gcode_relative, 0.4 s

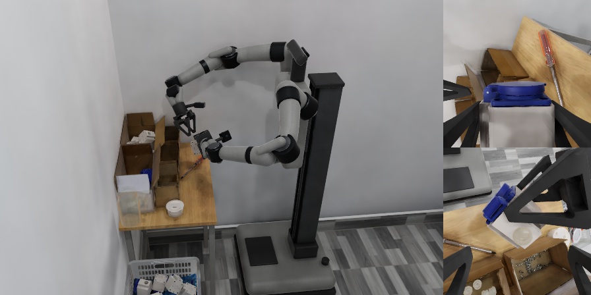R 436 -4 251, -37 47 -80, 27 88 39, 89. L 385 29 204, 9 -85 -52, -34 47 -82, 64. Camera 489 1576 1247, -10 -82 -56, -99 12 0

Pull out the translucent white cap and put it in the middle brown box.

T1 G91 G1 X-1.8 Y2.7 Z-4.3 A0.2 B-0.2 C0.2 S48.9
T2 G91 G1 X0.0 Y0.0 Z0.0 A0.0 B0.0 C0.0 S23.5
